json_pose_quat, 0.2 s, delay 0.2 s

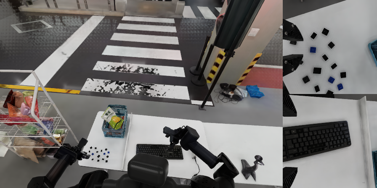R 431 -158 193, 6 42 -91, 99 -13 0, 97. L 332 515 67, 31 -15 -94, -44 -90 0, 29. Camera -101 31 1332, 69 3 -72, 6 -100 2
{"right": {"position": [0.431, -0.158, 0.193], "rotation": [0.142, -0.736, -0.642, -0.162], "gripper": 0.097}, "left": {"position": [0.332, 0.515, 0.067], "rotation": [0.039, 0.959, -0.222, 0.172], "gripper": 0.029}}

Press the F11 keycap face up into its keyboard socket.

{"left": {"position": [0.331, 0.528, 0.050], "rotation": [0.048, 0.946, -0.271, 0.169], "gripper": 0.027}}
